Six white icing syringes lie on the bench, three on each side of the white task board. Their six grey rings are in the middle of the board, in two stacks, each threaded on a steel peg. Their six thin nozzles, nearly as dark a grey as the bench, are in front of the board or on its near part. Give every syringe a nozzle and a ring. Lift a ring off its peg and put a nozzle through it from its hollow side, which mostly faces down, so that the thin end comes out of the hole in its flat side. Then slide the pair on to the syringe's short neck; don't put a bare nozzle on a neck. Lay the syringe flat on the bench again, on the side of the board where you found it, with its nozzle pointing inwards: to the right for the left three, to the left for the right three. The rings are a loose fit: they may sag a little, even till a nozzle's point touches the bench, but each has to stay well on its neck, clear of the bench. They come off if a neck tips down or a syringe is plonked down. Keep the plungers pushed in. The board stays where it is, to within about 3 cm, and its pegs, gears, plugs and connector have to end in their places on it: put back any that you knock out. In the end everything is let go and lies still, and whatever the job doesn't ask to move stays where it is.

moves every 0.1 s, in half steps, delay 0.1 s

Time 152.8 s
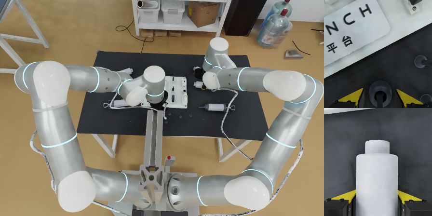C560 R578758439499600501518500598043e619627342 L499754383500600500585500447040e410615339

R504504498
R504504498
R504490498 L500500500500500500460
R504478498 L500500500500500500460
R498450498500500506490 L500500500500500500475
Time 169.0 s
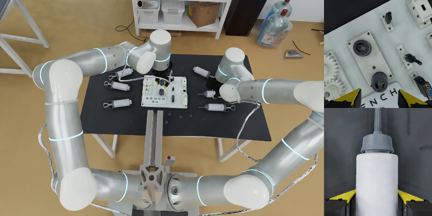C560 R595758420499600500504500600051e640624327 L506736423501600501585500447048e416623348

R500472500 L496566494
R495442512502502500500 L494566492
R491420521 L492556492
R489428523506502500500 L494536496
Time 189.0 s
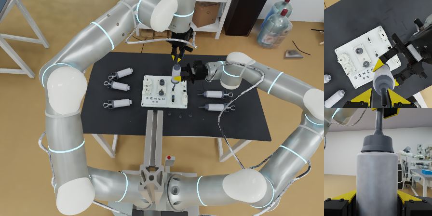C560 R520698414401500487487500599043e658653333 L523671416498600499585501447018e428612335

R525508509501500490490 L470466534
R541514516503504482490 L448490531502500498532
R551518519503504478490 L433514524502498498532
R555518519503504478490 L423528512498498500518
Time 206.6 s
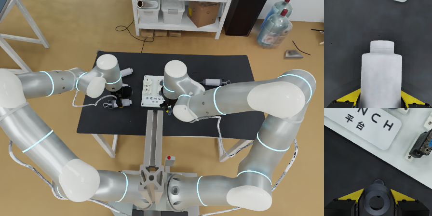C560 R517748386499600501589500546032e590606323 L440758401500600500516500401043e372622330

R504542500
R506536498
R502530500
R504524498
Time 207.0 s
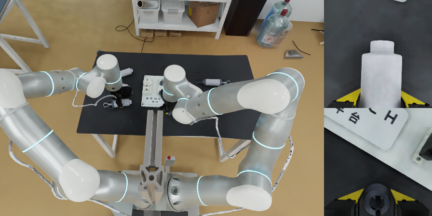C560 R517755386499600500589500546032e585609327 L440758401500600500516500401043e372622330

R504518498
R500512500
R502508500
hold
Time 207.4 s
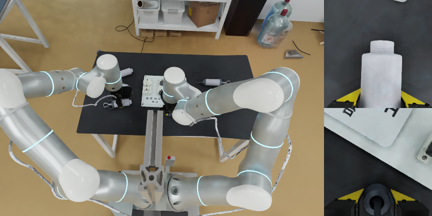C560 R518758386500600500589500546032e583610328 L440758401500600500516500401043e372622330

R500500500500500500514
R500500500500500500509
R500500500500500500505
hold
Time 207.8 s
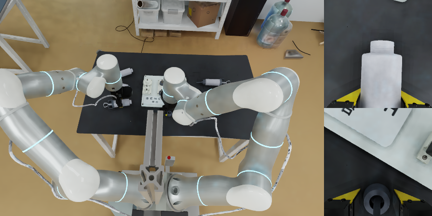C560 R518759386500600500589500546041e583610329 L440758401500600500516500401043e372622330

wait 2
R500492500
R500482500
R498474500
R494470500
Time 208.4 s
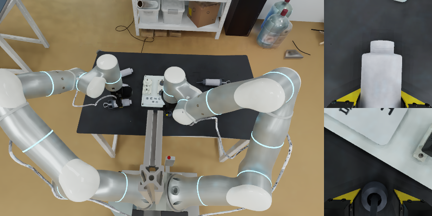C560 R519758386501600500589500546041e584610328 L440758401500600500516500401043e372622330

R492478500
R492488502
R494494500
R496494500
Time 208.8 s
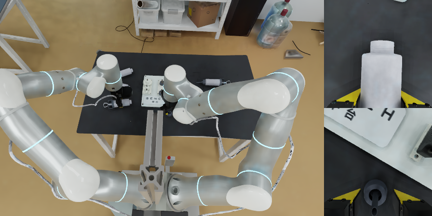C560 R518755386500600500589500546041e586609327 L440758401500600500516500401043e372622330

R496494500
R496494500
R496496500
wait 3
R500500500500500500460 L502488500
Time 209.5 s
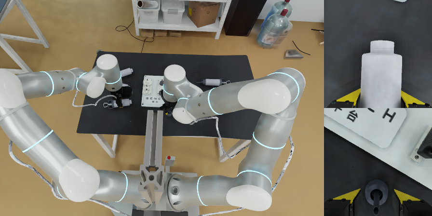C560 R518754386500600500589500546041e586608327 L440758401500600500516500401043e371622330

R500500500500500500460 L502476500
R500500500500500500475 L506448506504500494490
R500500500500500500495 L513424509505502486490
R500500500500500500495 L509442510505502490490
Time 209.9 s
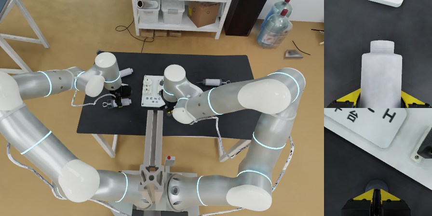C560 R518754386500600500589500546006e586608327 L440753400502600499515499401043e370621327

R500500500500500500495 L513444509505502484490
L520434507505506474490
L511446509505502480490
R500484500 L511446509505502478490
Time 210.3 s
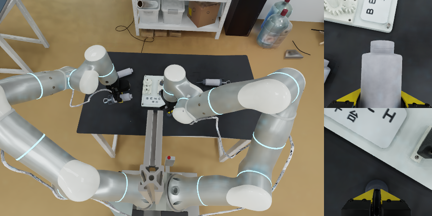C560 R518754386500600500589500546006e586608326 L443741401515599501512499401043e365619319

R500468500 L524434507504508468490
R494430502 L525422513506506462490
R494402502 L525424515504506462490
R488380509 L533430516502506464490
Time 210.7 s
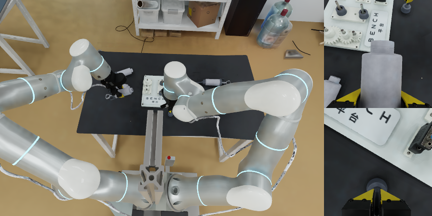C560 R519747385502600498589499546006e591606323 L448728403538592502506499400043e360619313

R487372511 L537432522502506464490
R489370515 L541432522502508464490
R489368519504500504495 L541432524502506462490
R489370527504500504495 L541432524502508462490
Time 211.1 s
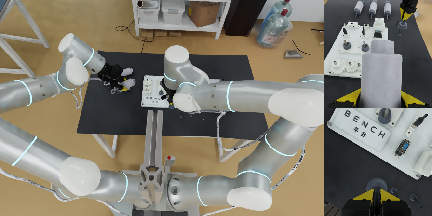C560 R519724386502600498589499546006e601601314 L456715407562579500500499400043e357621311

R488372533504500506495 L541434522500508464490
R490390533504500506495 L541450518498506470490
R492406528 L539464516499506474490
R495418522 L539472514499506476490
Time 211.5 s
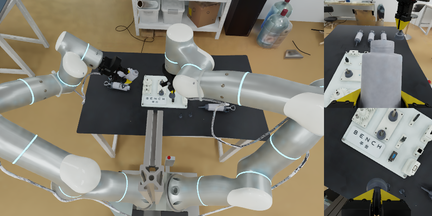C560 R519702390501600499588500547006e606599309 L464703410579562495494500400043e356623314

R495444516 L525482511499502486490
R489444519 L530488508499504484490
R491438519 L545488510501506478490
R485424527 L554496505497506476490
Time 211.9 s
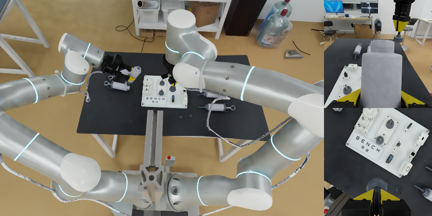C560 R519691393500600499588500547006e606599307 L470700412586550493491501400043e356626318

R474428533 L558498503497506474490
R462436538 L560498503497508474490
R458444538 L558500503495508476490
R452448541 L558498505495506476490
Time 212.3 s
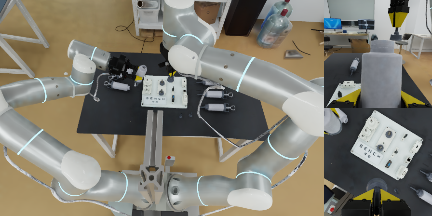C560 R514678398500600500588500547006e601599309 L480699413593534488487500401043e356632327

R448454543 L555498509497506476490
R452460541 L548498507497506478490
R464474532 L536496506497504484490
R471482528 L534496508497504484490
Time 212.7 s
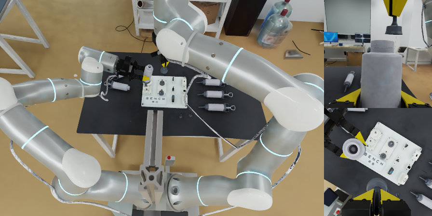C560 R506669405500600500588500547006e591600312 L490699413597519483483500401043e357640336

R477490521 L534494508497504484490
R481494519 L532498508497502486490
R485496515 L526496507499502488490
R489498513 L520496507499502490490
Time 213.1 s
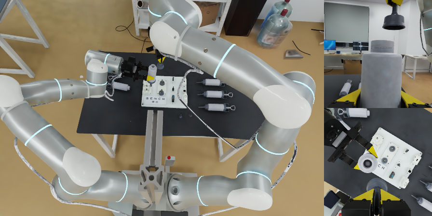C560 R501666408500600500588500547006e585601315 L495699413598509481481500402043e358645341

R491500511 L516496507500502492490
R494504508 L512496507
R498508504 L512496507500500494490
R500508504 L512494507500500494490
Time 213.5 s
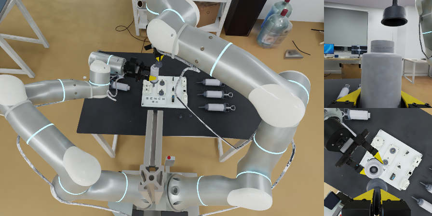C560 R500665410499600501588500547006e583602316 L498699414598504479479500402043e359649344

R498510504 L512496507498500494490
R498510504 L510496507500500494490
R498508504 L506496506
R500506502 L502496506
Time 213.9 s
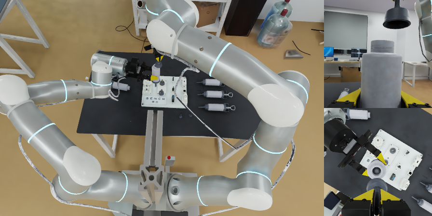C560 R499666410500600500588500547006e583602316 L500699414598500479479500402043e359651346

R500504502 L502496506
R500504502 L500496506
R500504502 L500496506
R500504502 L500496506
hold
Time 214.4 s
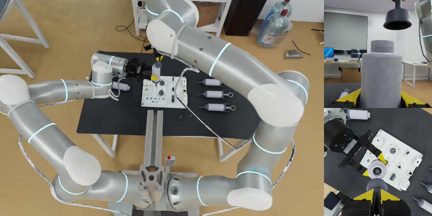C560 R499666410500600500588500547006e583602316 L501698414598500479479500402043e359651346

hold
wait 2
R494508508
R491514519
R487520527
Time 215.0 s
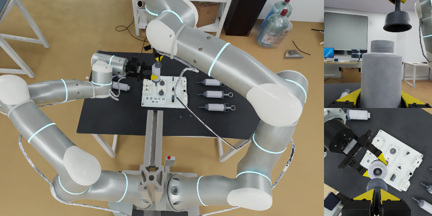C560 R499668411500600500588500547006e582603317 L501698415598500479479500402043e360652346

R488520529
R493520518
R499520510
R502520504
